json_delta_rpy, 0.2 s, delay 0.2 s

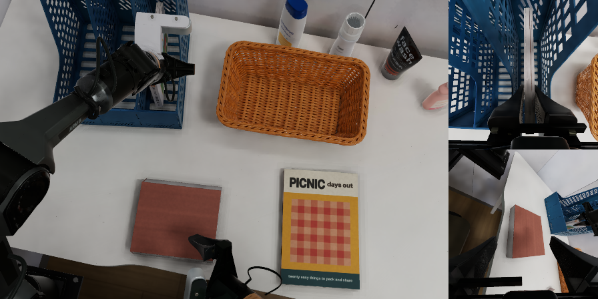R 107 45 96, 38 73 -57, 79 7 61, 99. L 463 202 119, 47 10 -88, 16 -99 -3, 15. Camera 64 -18 937, 30 6 -95, 20 -98 0

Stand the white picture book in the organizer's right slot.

{"right": {"grip": 1.00}, "left": {"position": {"x": 0.6, "y": -0.3, "z": -0.2}, "rotation": {"roll": -0.2, "pitch": -0.3, "yaw": 0.1}, "grip": 0.30}}
